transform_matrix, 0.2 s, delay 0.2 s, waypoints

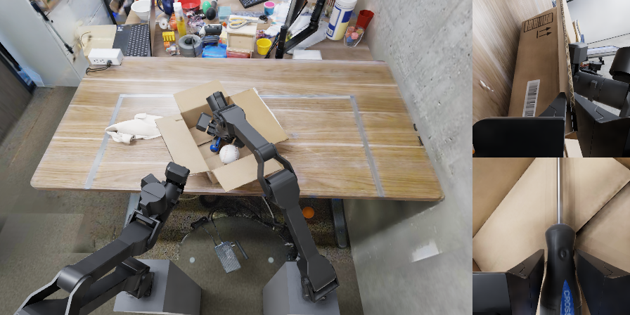R 520 46 43, 41 22 -89, -25 -91 -34, 26. L 308 143 140, 94 -23 -26, 18 -33 93, 3. Camera -83 -30 854, 53 1 -85, 2 -100 0
right matrix: 0.879 -0.246 0.410 0.520 -0.355 -0.909 0.216 0.046 0.319 -0.335 -0.886 0.043; gripper: 0.026
left matrix: 0.297 0.182 0.937 0.308 0.917 -0.328 -0.227 0.143 0.266 0.927 -0.264 0.140; gripper: 0.003

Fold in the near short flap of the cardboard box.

right matrix: 0.877 -0.243 0.415 0.517 -0.357 -0.907 0.223 0.044 0.322 -0.344 -0.882 0.094; gripper: 0.036
left matrix: 0.305 0.181 0.935 0.308 0.916 -0.326 -0.235 0.143 0.263 0.928 -0.265 0.140; gripper: 0.001
